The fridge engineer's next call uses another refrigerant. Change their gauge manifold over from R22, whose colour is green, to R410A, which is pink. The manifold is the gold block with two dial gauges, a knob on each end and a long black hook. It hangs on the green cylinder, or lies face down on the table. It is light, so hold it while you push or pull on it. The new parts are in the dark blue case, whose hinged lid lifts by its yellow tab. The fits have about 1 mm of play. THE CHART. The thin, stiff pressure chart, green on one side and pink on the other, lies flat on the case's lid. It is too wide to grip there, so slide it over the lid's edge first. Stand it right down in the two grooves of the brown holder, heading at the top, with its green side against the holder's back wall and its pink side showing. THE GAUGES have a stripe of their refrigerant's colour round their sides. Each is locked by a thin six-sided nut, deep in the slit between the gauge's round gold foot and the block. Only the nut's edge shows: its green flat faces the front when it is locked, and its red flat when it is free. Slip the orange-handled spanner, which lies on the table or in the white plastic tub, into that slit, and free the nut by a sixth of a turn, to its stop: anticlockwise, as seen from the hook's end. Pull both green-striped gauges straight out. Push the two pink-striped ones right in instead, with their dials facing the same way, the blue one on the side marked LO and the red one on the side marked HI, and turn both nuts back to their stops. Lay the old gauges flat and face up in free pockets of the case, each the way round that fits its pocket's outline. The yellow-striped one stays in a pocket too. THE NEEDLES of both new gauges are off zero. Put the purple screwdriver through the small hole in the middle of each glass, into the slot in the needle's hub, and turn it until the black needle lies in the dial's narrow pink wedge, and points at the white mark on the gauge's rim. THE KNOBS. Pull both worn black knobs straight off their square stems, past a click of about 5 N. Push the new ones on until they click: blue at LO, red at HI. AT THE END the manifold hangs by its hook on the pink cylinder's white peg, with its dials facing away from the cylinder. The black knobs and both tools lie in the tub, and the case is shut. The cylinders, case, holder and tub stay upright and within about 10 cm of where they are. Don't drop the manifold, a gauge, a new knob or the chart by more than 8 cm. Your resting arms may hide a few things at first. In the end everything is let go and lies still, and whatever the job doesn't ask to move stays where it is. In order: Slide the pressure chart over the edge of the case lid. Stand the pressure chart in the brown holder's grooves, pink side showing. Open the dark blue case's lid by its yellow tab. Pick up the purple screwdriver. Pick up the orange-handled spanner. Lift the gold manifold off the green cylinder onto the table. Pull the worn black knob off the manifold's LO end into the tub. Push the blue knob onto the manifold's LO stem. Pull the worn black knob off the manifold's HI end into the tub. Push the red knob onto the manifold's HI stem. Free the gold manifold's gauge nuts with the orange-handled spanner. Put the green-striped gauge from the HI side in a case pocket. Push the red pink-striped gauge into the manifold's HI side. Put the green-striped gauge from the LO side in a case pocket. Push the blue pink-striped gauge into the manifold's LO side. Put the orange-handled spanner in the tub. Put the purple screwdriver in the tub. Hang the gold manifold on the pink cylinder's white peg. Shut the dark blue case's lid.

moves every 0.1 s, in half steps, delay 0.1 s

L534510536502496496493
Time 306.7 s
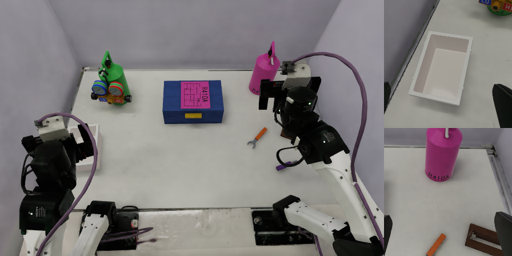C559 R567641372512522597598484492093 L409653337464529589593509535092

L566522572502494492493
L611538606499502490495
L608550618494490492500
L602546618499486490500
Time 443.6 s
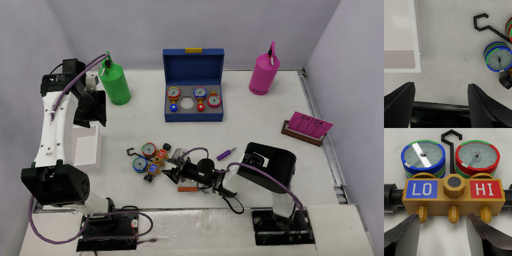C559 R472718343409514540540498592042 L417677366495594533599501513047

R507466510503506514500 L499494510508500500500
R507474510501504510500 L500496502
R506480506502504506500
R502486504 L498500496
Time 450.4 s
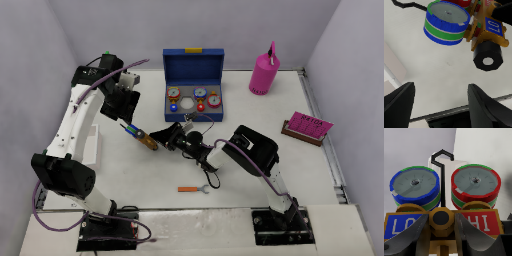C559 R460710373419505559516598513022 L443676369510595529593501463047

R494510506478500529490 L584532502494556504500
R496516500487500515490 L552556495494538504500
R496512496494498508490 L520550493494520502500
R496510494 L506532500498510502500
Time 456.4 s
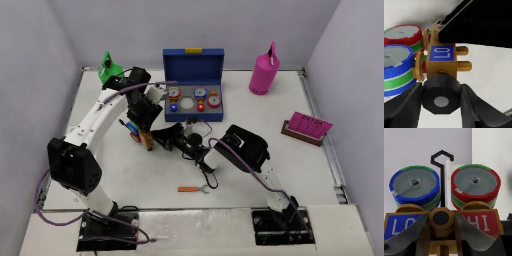C559 R460712376420499560500600501022 L457692371519596521576499435032

R506546496493500486490 L494452492500500500490
R506542496495502488490 L493442486498500502490
R506540498495502488490 L493452486
R504518500498502494490 L493464486494502504490
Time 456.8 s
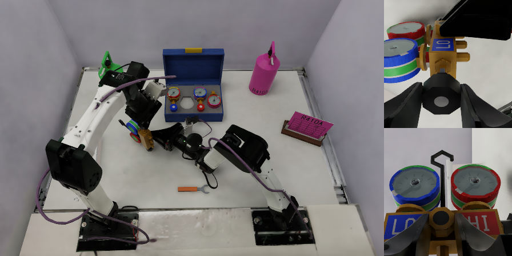C559 R460712376420499560500600501022 L457685371520595523576500435032

R502494502502502502490 L493474488490502503490
R502496500 L496474498494502502490
R502502500500502498490 L500478502500502500490
R502504500 L498488498
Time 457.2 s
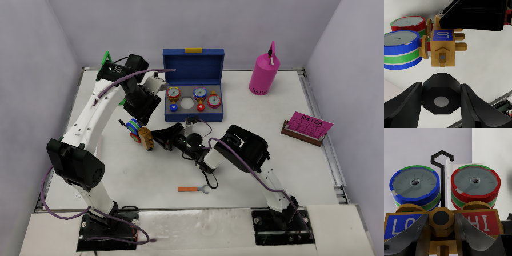C559 R460712376420499560500600501022 L457680371519596521576499435032

R502504502 L498494498
R502504502
R502504500
R502504500
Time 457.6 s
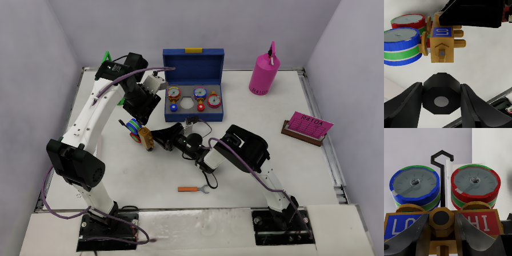C559 R460712376420499560500600501022 L457679370519596521576499435032

R502504502
R502504500
R502504500
R502504502
R502504500
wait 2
L474510505502474504490
L448518507500448508490
L424526506499426510490
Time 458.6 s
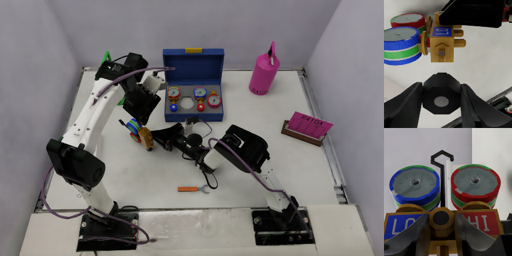C559 R460712376420499560500600501022 L456679370518596520578499437032

L412522503501414512490
L412516501507412512490
L414510499511412511490
L416512500511412511490
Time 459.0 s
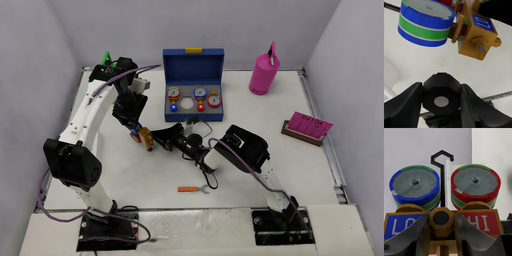C559 R460712375420499560500600501022 L444685370505598520595501469032

L414512501513412513490
L414514503513412513490
L414516501513412515490
L412516499515412515490
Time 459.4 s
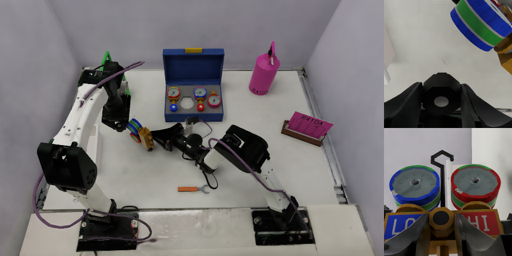C559 R460712375420499560500600501022 L432689370492598520600506508032

L412516499517412517490
L412514499519412517490
L410514499519412519490
L408514499521414519490
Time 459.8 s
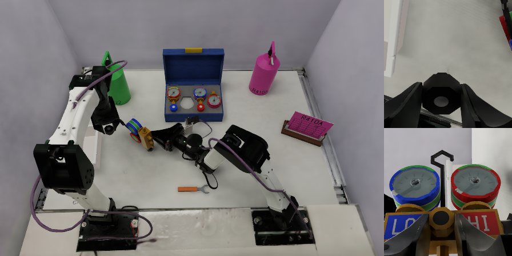C559 R460712375420499560500600501022 L420693369479596517588511545032

L408514497521414521490
L406514497523414523490
L404512497525414525490
L402516497525414527490
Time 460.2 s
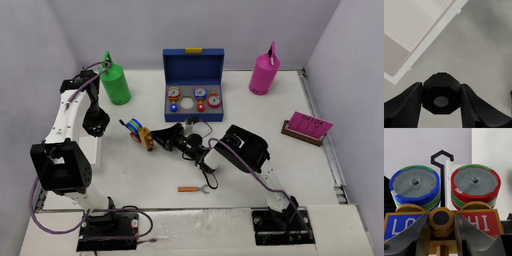C559 R460712375420499560500600501022 L409697368468594511564513576032

L400516495524414529490
L398518495524414531490
L398520495524414531490
L396530498526416533490
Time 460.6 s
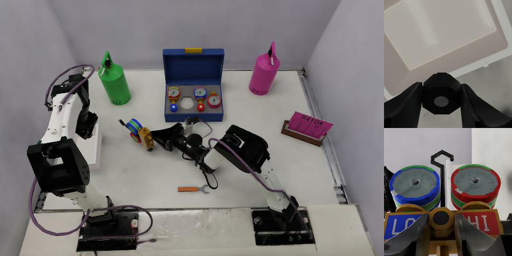C559 R460712375420499560500600501022 L396699367456590505529509595032

L394538502526420533490
L416566504522438529490
L436588507517456523490
L460598502509474519490
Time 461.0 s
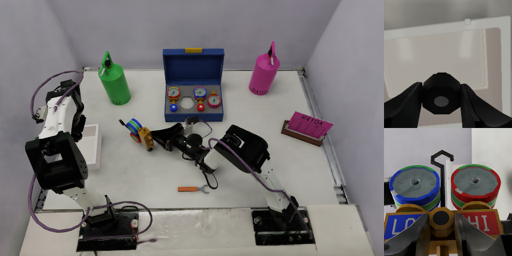C559 R460712375420499560500600501022 L385707367448585497496501600032

L470596502505484514490
L476578497503488514490
L479562489499490512490
L479536489499492514490
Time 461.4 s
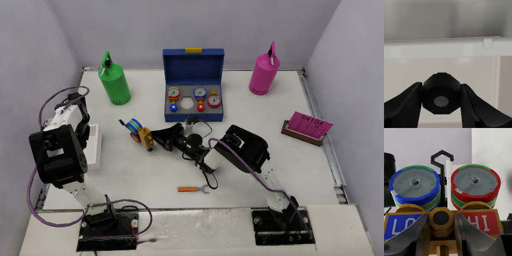C559 R460712375420499560500600501022 L384722366448585494491501600032

L478516491499492514490
L478504491499492514490
L479500489499492512490
L481500487497492512490
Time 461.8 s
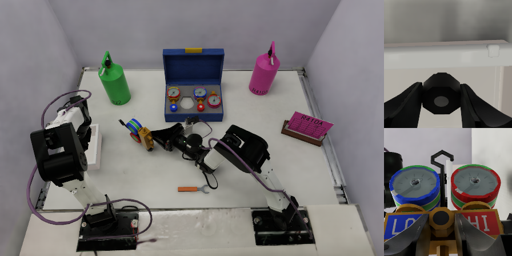C559 R460712375420499560500600501022 L384725367447585495490500600032

L481502485497494512490
L483502485497494512490
L487502487498496508490
L490498493500498506490
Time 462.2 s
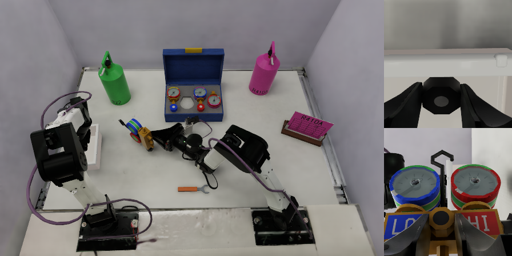C559 R460712375420499560500600501022 L382726365445583493488501599032

L496496500
hold
hold
L502498500
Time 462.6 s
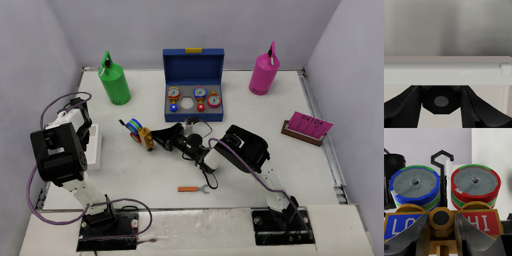C559 R460712375420499560500600501022 L381726365443582492487501599032

L504498500
L504498500
L502496502
L502496502
L502496502
L502496502
L504496498498500498514
L504498492496500498513
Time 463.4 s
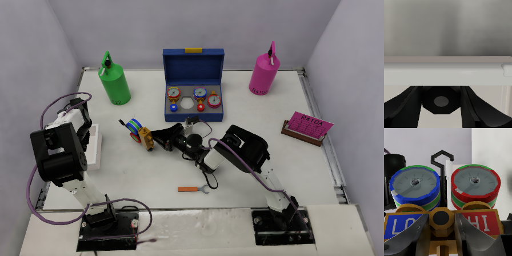C559 R460712375420499560500600501022 L381726365443582492487501599032

L507470486492500496512
L509442480490500495500
L513396485490502493500
L515364489494504494500
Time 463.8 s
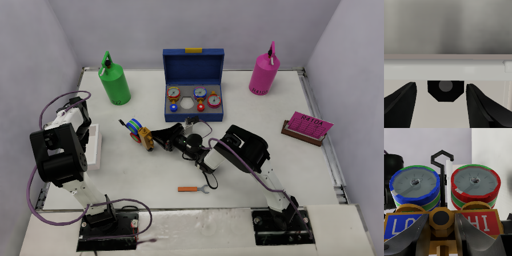C559 R460712375420499560500600501022 L381722364443582490487503599044

L546368506494524492500
L581388518491542485500
L619424530485562483500
L636446541481574481500
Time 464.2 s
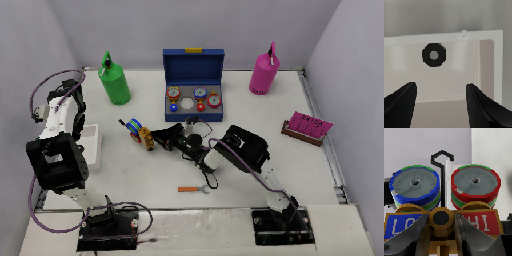C559 R460712375420499560500600501022 L386701369442582500497498600044

L640458542481578481500
L640458544481580483500
L642466550481580485500
L645478556481580487500
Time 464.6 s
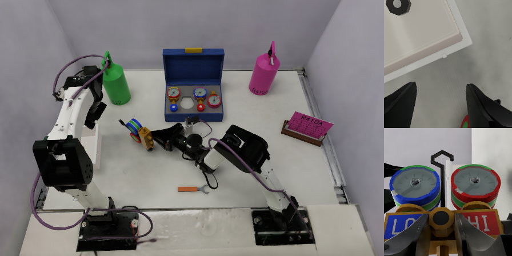C559 R460712375420499560500600501022 L407691378450585518534500594044

L651500560481582489500
L653510560480582491500
L655522562482582491500
L659530567486582491500
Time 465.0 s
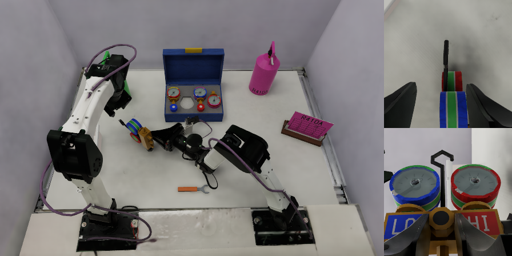C559 R460712375420499560500600501022 L429688389463587531567502574044

L659546567488580491500
L658556571490580491500
L660564573492580492500
L658568571492578492500
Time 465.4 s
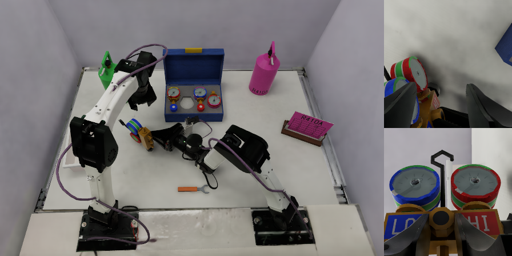C559 R460712375420499560500600501022 L452694398478590537590504544044

L656570570494574492500
L654568572496570494500
L609550552498550494500
L565532527498534496500
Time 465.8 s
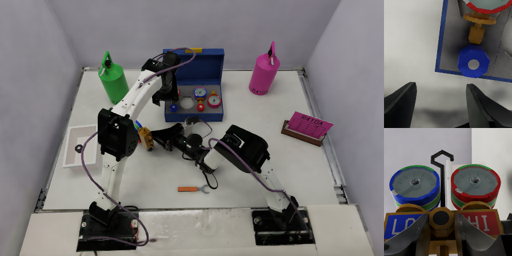C559 R460712375420499560500600501022 L474704409492591541599503513044

L524518501494518496500
L512502503498512496500
L510502505498508494500
L510502505498508494500
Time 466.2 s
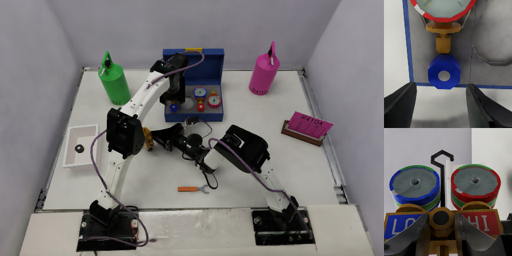C559 R460712375420499560500600501022 L479706410496591540600503504044

L510502505498506496500
L506502506
L504506504
L498514498
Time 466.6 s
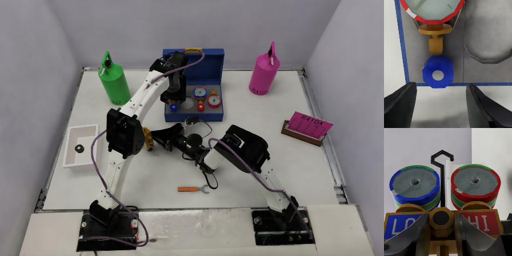C559 R460712375420499560500600501022 L481705411500591541600500501044

L496516496
L496510496
L496506496
L498502496
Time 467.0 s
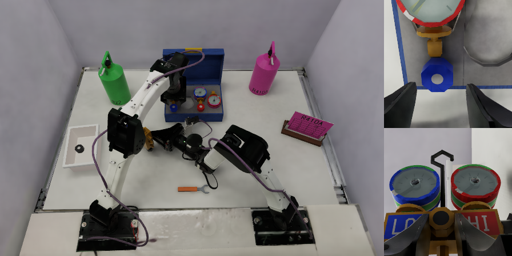C559 R460712375420499560500600501022 L481706411499592540600500500044

hold
hold
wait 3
L498514504504496498500
L498526508506496498500
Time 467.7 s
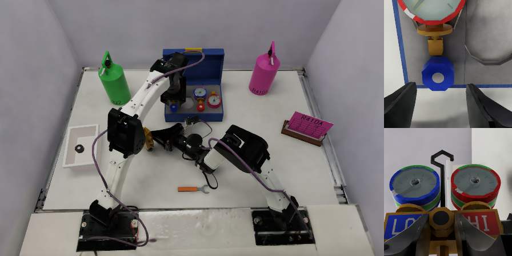C559 R460712375420499560500600501022 L480707411499592539600501500044

L499528514508494496500
L505492526517494491500
L508472532521496489500
L505478524516496493500
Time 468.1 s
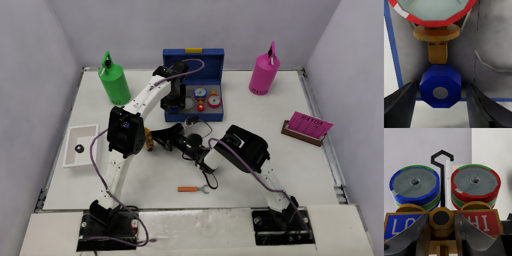C559 R460712375420499560500600501022 L479716409497594535600503500043

L503484518514496493500
L503490516512496495500
L501496514510496495500
L501496512508496496500
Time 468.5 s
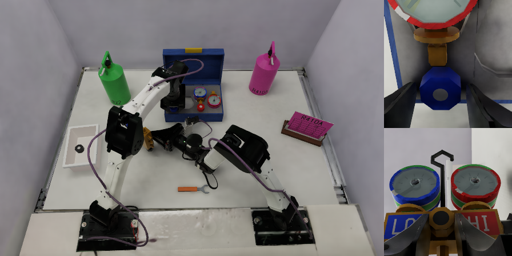C559 R460712375420499560500600501022 L479716409498593537600502501043

L499496510506496498500
L499496510506496498500
L499496510506496498500
L499496510506496498500
L499496510506496498500
L499496510506496498500
L499496510506496498500
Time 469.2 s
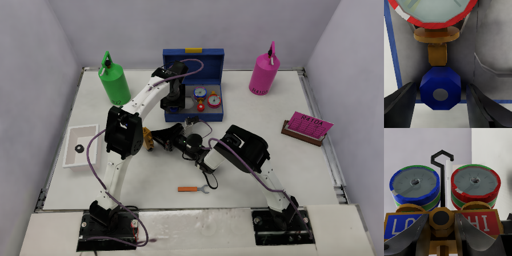C559 R460712375420499560500600501022 L479716409498593537600502501043

L499496510506496498460
L499496510506496498460
L498496506504498500470
L498496506502498500470
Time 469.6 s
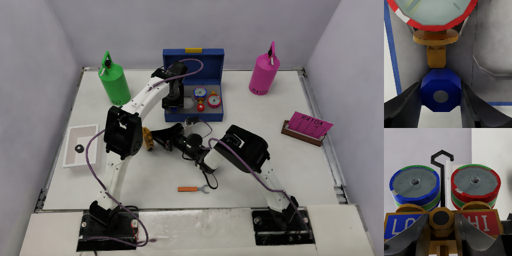C559 R460712375420499560500600501022 L480716410499592539600501502032

L498496504502498500470
L498496504
L500496504
L500496504
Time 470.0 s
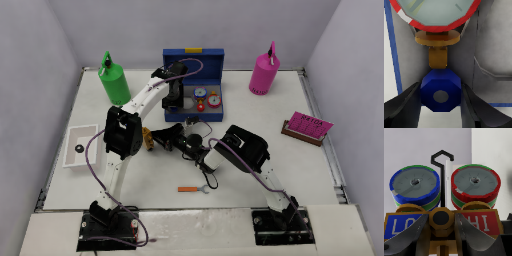C559 R460712375420499560500600501022 L479716410498592539600501503032

L500496504
L500496504
L500496504
L500496504
L500496504
L500496504
L500496504
L500496502
L500496502
L500498502
hold
L496486494498500502490
L493474486494500504490
L497446490496504502490
L500430492496506502490
L490432455492526502490
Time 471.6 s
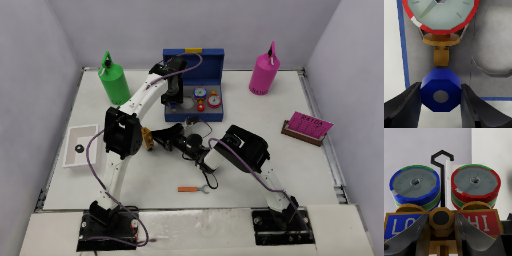C559 R460712375420499560500600501022 L479707413499590544600499504032

L478444419490544503490
L453458361482566507490
L442428343488580501490
L441404337496588494490
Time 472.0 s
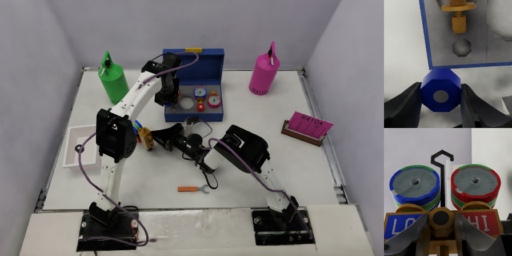C559 R460712375420499560500600501022 L473701403501592539599503490032

L443406335498592492490
L446426341496594494490
L446446343494592496490
L463492374488572499490
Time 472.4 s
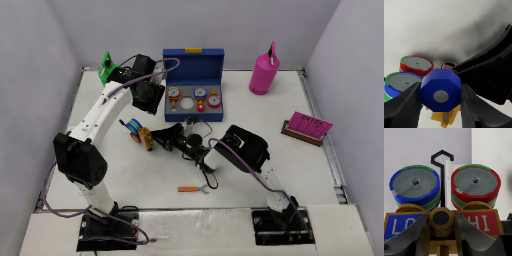C559 R460712375420499560500600501022 L460683383516590541590503457032

L479530401486552499490
L502544432484536499490
L515542453484526497490
L520522469488520493490
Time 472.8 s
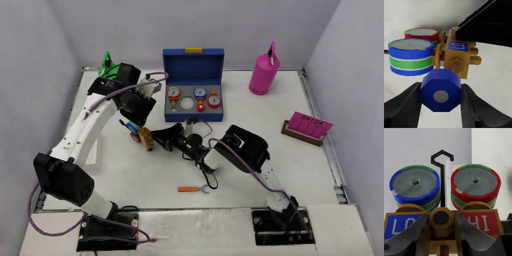C559 R460712375420499560500600501022 L454683372521591536581505441032

L521514473490516491490
L521514473490516491490
L521514473490514491490
L519512475492512494490
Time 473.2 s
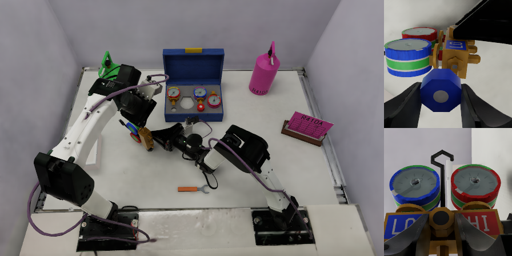C559 R460712375420499560500600501022 L454684372522591535579504439032

L515506481494510494490
L511500487496506496490
L507496490
L502498492
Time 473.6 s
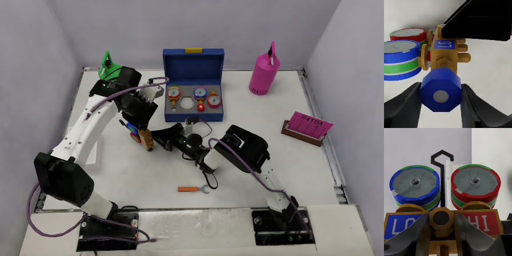C559 R460712375420499560500600501022 L456686370526591531576500436032

L500500494
L498500496
L498500496
hold
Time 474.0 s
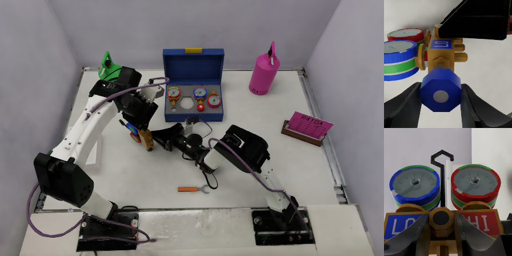C559 R460712375420499560500600501022 L456685369527591531576499435032

hold
hold
hold
hold
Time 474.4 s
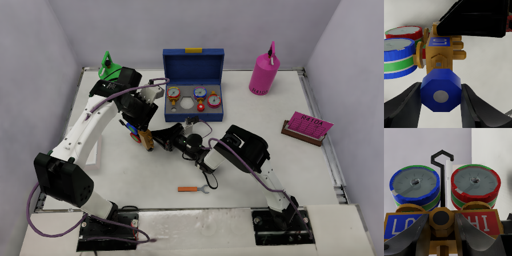C559 R460712375420499560500600501022 L456686368527592530576499435032

L500498504
L500498504
L496504506500500504490
L493510510500500508490
L493514510500500508490
L495518510
L497524510
L499528510
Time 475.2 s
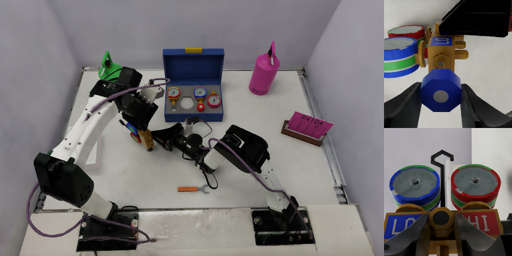C559 R460712375420499560500600501022 L456685369525592530576501435032

L498534508
L498538506
L498534508
L499524510
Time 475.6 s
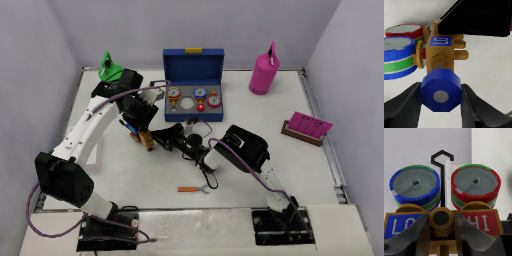C559 R460712375420499560500600501022 L455688368525592529576500435032

L499522510
L498520508
L498518506
L500518506
